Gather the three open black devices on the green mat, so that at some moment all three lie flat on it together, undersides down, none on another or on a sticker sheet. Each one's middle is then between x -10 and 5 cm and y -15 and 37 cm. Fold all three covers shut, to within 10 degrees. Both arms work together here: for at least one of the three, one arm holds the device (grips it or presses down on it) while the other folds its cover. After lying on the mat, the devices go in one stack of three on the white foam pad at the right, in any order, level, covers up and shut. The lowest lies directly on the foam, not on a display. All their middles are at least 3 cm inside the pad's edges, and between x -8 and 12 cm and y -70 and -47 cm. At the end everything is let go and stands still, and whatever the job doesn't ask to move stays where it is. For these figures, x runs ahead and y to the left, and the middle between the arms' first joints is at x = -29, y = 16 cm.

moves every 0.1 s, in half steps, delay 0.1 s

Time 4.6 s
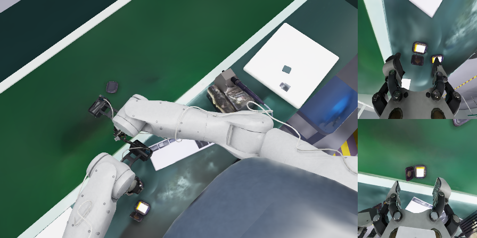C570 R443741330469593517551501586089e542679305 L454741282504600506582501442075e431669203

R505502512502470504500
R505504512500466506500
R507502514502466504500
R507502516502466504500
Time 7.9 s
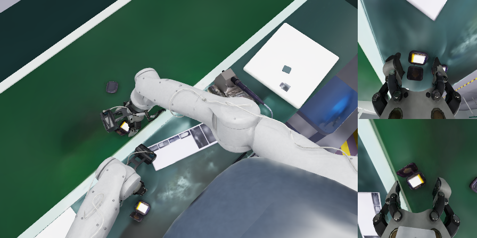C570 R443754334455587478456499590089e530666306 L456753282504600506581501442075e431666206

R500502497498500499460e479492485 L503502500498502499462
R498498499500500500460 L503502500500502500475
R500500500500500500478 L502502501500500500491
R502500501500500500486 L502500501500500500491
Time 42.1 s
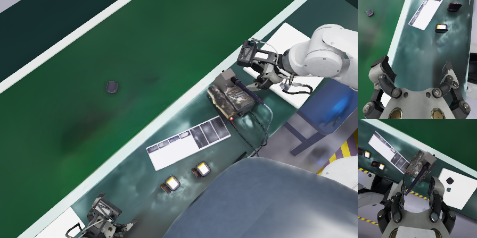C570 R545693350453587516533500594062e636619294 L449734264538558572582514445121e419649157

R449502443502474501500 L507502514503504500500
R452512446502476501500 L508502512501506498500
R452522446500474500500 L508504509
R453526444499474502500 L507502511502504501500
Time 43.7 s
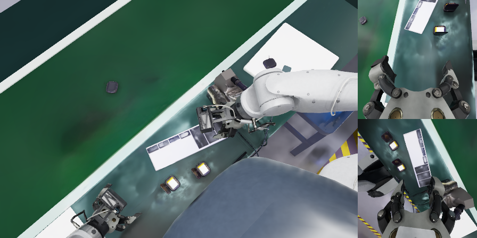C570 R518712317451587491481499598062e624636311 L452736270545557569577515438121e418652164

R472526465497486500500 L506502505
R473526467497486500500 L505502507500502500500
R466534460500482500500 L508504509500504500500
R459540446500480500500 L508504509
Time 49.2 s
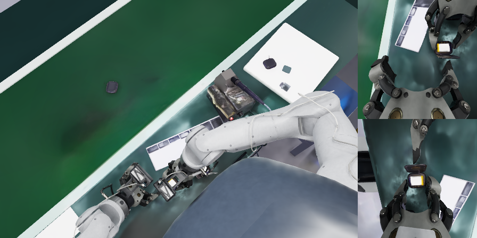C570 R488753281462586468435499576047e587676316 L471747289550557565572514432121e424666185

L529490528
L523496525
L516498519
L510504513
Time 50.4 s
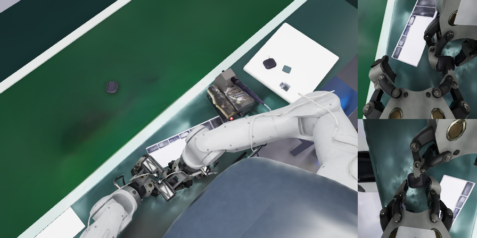C570 R488753281462586468435499576047e587676316 L478749296550557565572514432121e427669191

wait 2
R500500500501500498490 L489476488
L477450478
L479458487
R508470507 L469452478
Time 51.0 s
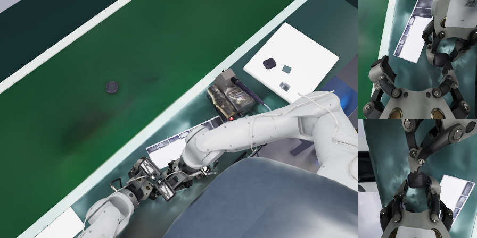C570 R488753281462587468435500576047e588675316 L475744293550557565572514432121e424665186

R514442515 L455438457
R518414537502510504490 L443428456
R526404556500518506490 L453426463
R533422560502520504490 L474454481e491480461
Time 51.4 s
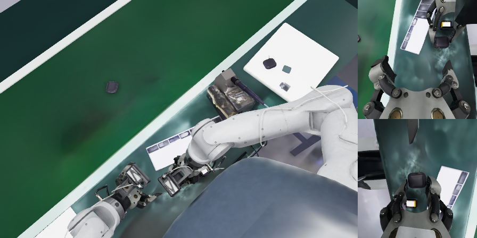C570 R495741286462587469440502580047e595669318 L467732284550557565572514432121e420659177

R532440559503522505490 L487480497e502498483
R531448550502522504490 L500494500
R515464531502512504490
R515464531502512504490
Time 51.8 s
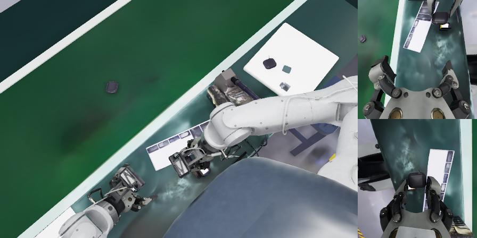C570 R502733296458587476451501587047e606659319 L465730284550557565572514432121e419657174

R523454538500518503490
R531448550503522503490
R515462531502512504490
R514462533502512504490
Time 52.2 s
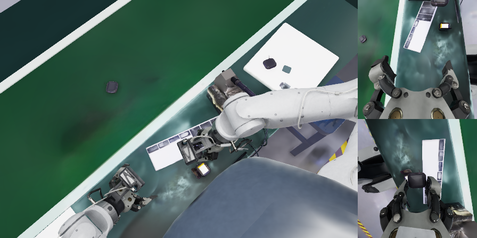C570 R508727303456587480461501592047e613652317 L465729284550557565572514432121e419657174

R520454541502518504490
R528446553505522504490
R515462534503512503490
R514462533502512504490
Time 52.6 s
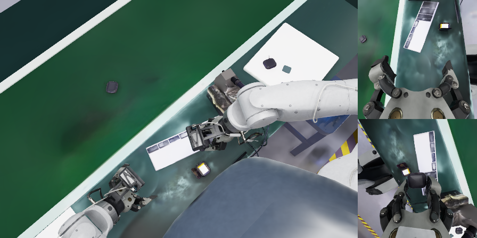C570 R514720311454588486473501596047e620642314 L465729284550557565572514432121e419657174

R522454539502518504490
R530448552505522504490
R515462534505512504490
R515462534503512503490
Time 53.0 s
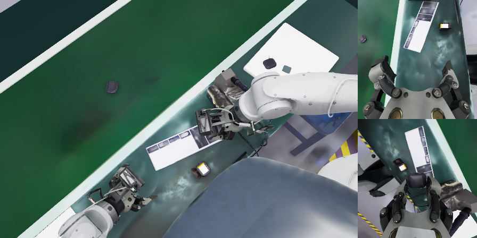C570 R520713318452588492485500599047e625634310 L465729284550557565572514432121e419657174

R523454538502518504490
R530446552505520504490
R517462533503512503490
R514462533503512503490
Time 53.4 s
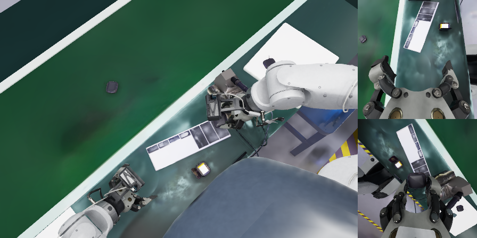C570 R526706326452587498497501600047e629626305 L465729284550557565572514432121e419657174

R523456541502518504490e512456476
R530448554505522504490e513448469
R521468534503514500490
R521472534502514501490
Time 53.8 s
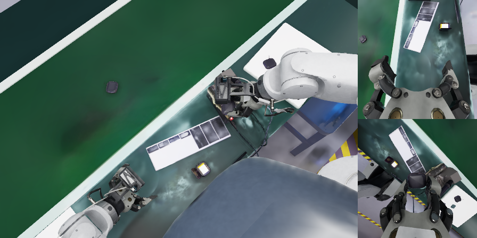C570 R532700333451587503508501600047e632620301 L465729284550557565572514432121e419657174

R529468543502518501490
R537460555504522501490
R518470534505514504490
R521478537505516504490
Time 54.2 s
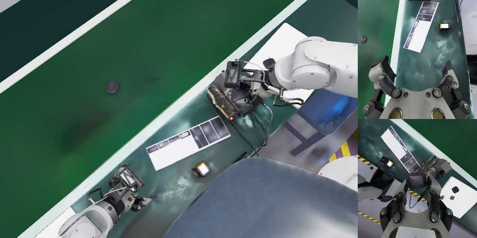C570 R539695341453588510521500598047e634615296 L465729284550557565572514432121e419657174

R532482546500522503490
R541480556502526501490
R543490558503526503490
R543502555503524503490
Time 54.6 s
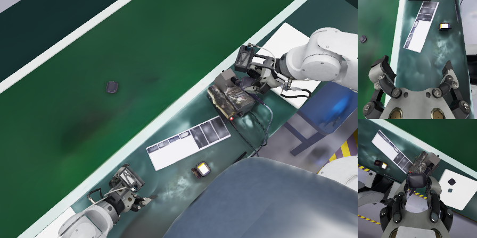C570 R546693350455587517536501593047e634612293 L465729284550557565572514432121e419657174

R542506552502524501490
R538514548502524501490
R539524547503524503490
R539530544500524503490
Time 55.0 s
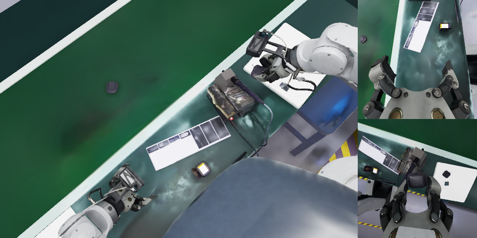C570 R558697362459587527554500584047e635612292 L465729284550557565572514432121e419657174

R520518525500514503490
R513524525500512503490
R521536531502516501490
R531546537502520501490
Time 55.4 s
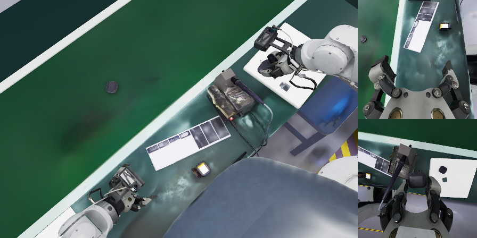C570 R564702367462587531563500578047e634612293 L465729284550557565572514432121e419657174

R513528522500512503490
R513530522500512503490
R518538531500518503490
R528550535499520502490
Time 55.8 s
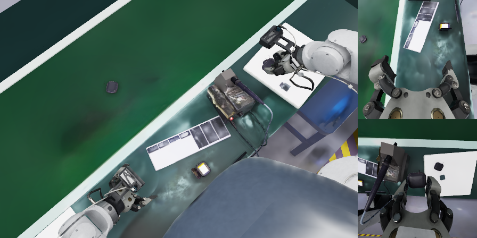C570 R572711374467587536573499568047e633615297 L465729284550557565572514432121e419657174

R510530522500510503490
R512530520500512503490
R520538533502518504490
R527550536502520501490
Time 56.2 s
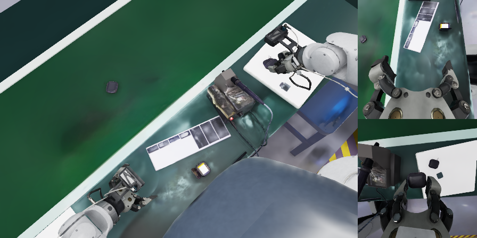C570 R577717379471587539579500561047e633618299 L465729284550557565572514432121e419657174

R510532522502512501490
R507532519500510503490
R515542529500516503490
R519548530500518503490
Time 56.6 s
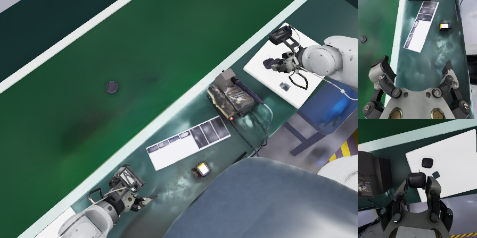C570 R583725385476587543586499551047e631623303 L465729284550557565572514432121e419657174

R506536521500512503490
R500530516502510501490
R495528512502508504490
R493526508500506503490
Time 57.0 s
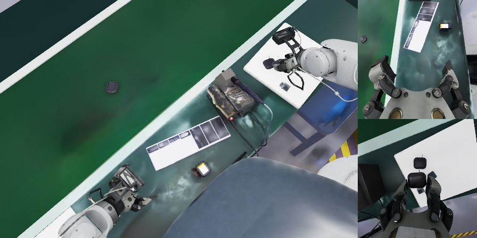C570 R588734389480587545591500542047e629628306 L465729284550557565572514432121e419657174

R493522508502506501490
R491516508
R490514505500504503490
R489512507
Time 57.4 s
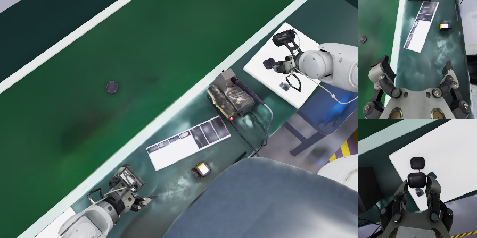C570 R589737390482587546593499538047e628631308 L465729284550557565572514432121e419657174

R488510505500502503490
R489510507500502503490
R489510507502504501490
R486506504
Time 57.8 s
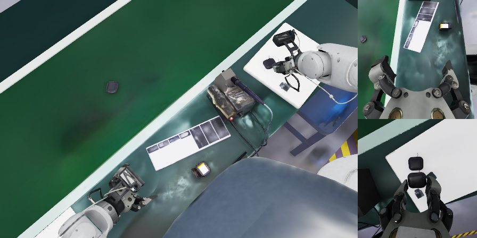C570 R590740391484587546594499535047e627632308 L465729284550557565572514432121e419657174

R483502501
R485498503
R485498503
R486498501
R487498502
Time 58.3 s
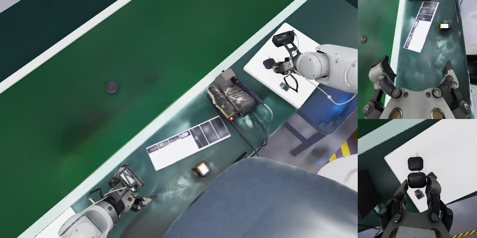C570 R589740391484587546594499535047e627633309 L465729284550557565572514432121e419657174

R492498503
R495498503
hold
hold
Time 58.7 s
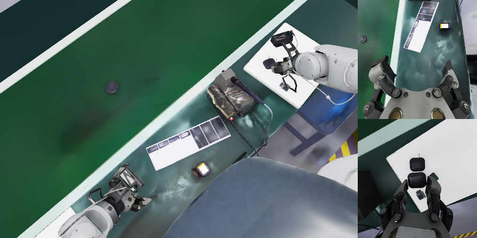C570 R588740391483587546594500535047e626634309 L465729284550557565572514432121e419657174

hold
R493504520
R487508536
R484508531
R488510524
R490514521
